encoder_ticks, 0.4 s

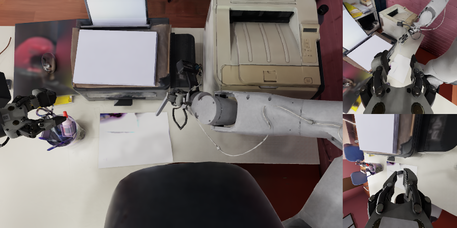R joints 27 -58 -39 -112 77 22 -10, 441 -2 213, 44 52 -73, 5 -83 -56, 16. L joints 103 -25 -134 -116 -27 -41 -67, 344 272 457, 38 -85 -36, -88 -46 16, 55. Camera 188 5 1017, 23 -1 -97, -4 -100 0
2353,1386,1606,774,2924,2303,1931,16,3220,1762,529,732,1737,1584,1287,55

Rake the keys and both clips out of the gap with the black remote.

2339,1269,1562,810,3096,2319,1750,0,3220,1762,529,732,1737,1584,1287,56
